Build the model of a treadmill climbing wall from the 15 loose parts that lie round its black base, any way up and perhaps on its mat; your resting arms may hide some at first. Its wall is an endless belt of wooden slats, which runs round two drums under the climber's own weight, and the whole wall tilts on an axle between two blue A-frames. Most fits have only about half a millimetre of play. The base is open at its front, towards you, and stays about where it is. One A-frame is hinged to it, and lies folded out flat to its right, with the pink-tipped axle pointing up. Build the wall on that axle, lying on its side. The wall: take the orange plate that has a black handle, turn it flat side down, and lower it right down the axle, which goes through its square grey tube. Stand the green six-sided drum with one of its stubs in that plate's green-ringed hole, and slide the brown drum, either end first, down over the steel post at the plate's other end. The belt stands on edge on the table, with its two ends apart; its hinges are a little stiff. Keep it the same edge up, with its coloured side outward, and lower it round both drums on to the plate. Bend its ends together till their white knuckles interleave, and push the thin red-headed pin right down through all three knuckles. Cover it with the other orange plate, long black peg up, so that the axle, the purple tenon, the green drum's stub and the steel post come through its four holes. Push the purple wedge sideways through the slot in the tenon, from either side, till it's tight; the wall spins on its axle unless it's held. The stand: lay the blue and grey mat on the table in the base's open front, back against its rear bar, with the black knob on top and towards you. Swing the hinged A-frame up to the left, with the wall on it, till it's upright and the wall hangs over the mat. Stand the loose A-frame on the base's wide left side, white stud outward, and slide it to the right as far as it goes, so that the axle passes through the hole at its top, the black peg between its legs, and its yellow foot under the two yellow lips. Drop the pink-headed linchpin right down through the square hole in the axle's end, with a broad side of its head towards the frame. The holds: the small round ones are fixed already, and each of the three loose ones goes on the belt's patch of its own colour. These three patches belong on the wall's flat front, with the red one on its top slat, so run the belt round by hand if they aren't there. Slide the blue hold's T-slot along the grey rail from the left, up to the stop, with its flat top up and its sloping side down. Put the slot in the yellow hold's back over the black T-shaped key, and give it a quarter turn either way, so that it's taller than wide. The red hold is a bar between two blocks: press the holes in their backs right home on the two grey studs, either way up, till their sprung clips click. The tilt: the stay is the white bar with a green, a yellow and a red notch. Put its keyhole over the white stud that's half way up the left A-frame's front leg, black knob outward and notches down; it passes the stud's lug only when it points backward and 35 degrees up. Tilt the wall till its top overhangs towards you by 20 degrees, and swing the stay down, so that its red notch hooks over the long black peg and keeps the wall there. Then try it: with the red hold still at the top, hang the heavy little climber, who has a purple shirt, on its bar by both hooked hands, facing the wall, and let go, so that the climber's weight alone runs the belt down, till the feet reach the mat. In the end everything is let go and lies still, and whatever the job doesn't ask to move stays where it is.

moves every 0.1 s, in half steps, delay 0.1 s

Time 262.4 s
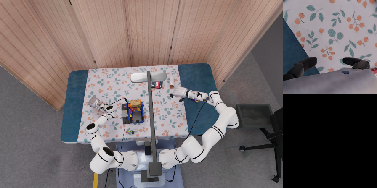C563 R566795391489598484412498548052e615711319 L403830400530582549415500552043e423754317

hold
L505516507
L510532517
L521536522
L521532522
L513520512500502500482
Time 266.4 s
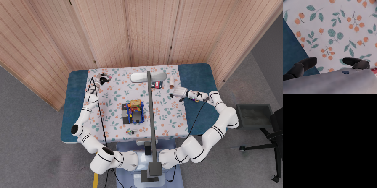C563 R566795391489598484412498548052e615711319 L436775427588511547452530583018e407741312

L543510455523512469490
L543516447519510470490
L541516443518508472490
L531510457514508480490
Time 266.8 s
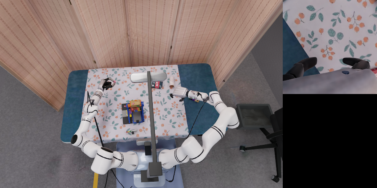C563 R566795391489598484412498548052e615711319 L445777418591486539466525590018e405751300

L526510455513506483490
L527506446517506481490e465464480
L530512442514508480490
L526508442515506482490
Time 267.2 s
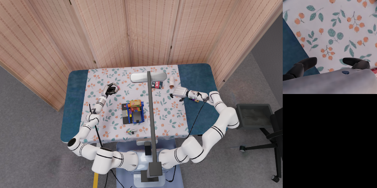C563 R566795391489598484412498548052e615711319 L452780407590469531474520594018e401751293

L533506437519508487490e502518476
L533508433515508484490
L522508456510506492490
L521504457510506492490
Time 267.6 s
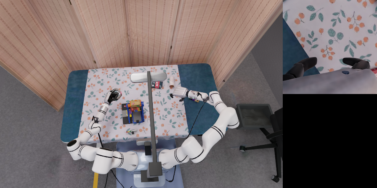C563 R566795391489598484412498548052e615711319 L457781395587457523481512597018e400751290

L524500449512506487490
L525504446511506490490
L521502457510504492490
L512500474506502494490
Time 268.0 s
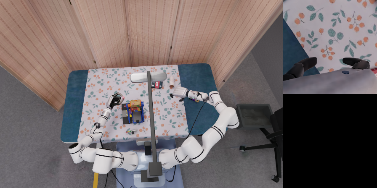C563 R566795391489598484412498548052e615711319 L462781386585449516485506599018e402754286

L510508480504502494490
L508512480505502496490
L510514480503502497490
L507508485503502497490
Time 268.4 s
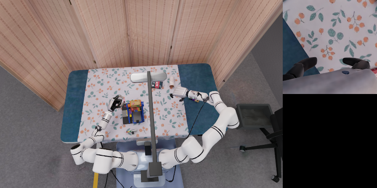C563 R566795391489598484412498548052e615711319 L464783382583446513486503599018e404757285

L506508487503502497490
L506508487
L508508487503502497490
L506508487
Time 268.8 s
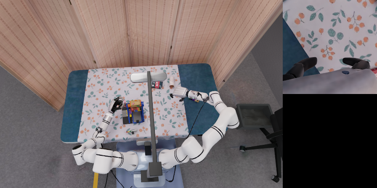C563 R566795391489598484412498548052e615711319 L464784379582444511487501599018e405759285

L507506491
L505502496
hold
hold
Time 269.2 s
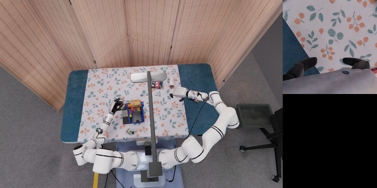C563 R566795391489598484412498548052e615711319 L465785378582443511488501599018e406760285

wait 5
L497506499
L496510499500498500490
L498508501
L500506500
L500508500
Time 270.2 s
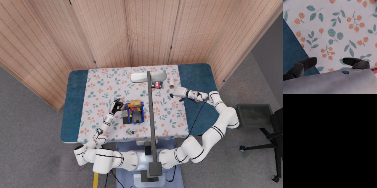C563 R566795391489598484412498548052e615711319 L465787378582443511487501599018e407761285

L502506499
L502506499
L500506500
L502508499
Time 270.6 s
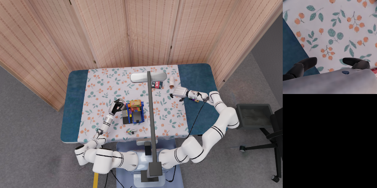C563 R566795391489598484412498548051e615711319 L464789378582443511487501599018e408762285

L503510501
L501514502
L500512500
L500510500
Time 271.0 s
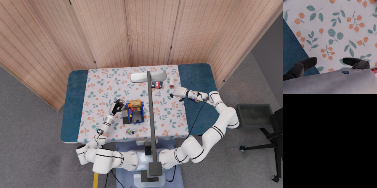C563 R566795391489598484412498548051e615711319 L465791378582443511487500599018e409763286

L500512500
L500514500
L500510500
L500506500
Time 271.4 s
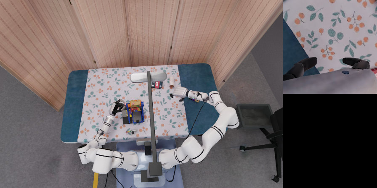C563 R566795391489598484412498548051e615711319 L465793378582443511487500599018e411764287

hold
hold
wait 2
L500500500499498503514
L500500500499498503507
